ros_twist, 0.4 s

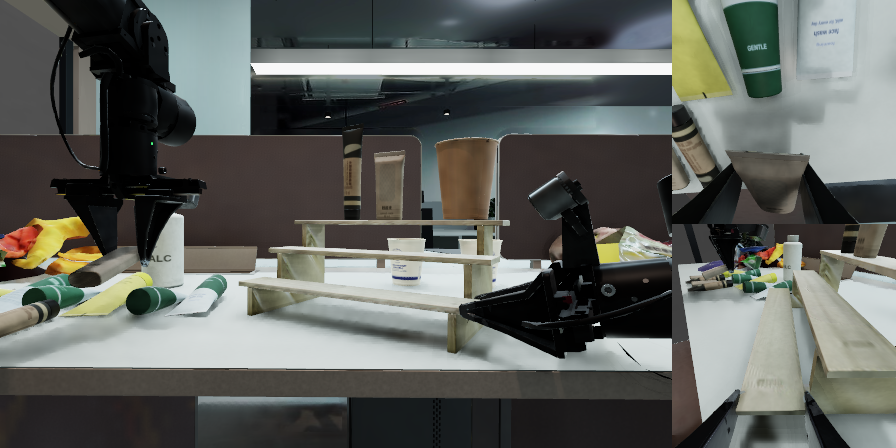R 317 -134 39, 54 83 -17, 84 -55 -1, 49. L 392 237 79, -1 1 -100, -10 -100 -1, 38. Camera -38 -5 116, 100 2 0, 2 -100 0

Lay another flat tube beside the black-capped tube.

right_twist: {linear: {x: 0.000, y: 0.000, z: 0.000}, angular: {x: 0.00, y: 0.00, z: 0.00}}
right_gripper: {position: 0.042}
left_twist: {linear: {x: -0.048, y: 0.072, z: -0.068}, angular: {x: 0.03, y: 0.43, z: 0.17}}
left_gripper: {position: 0.032}
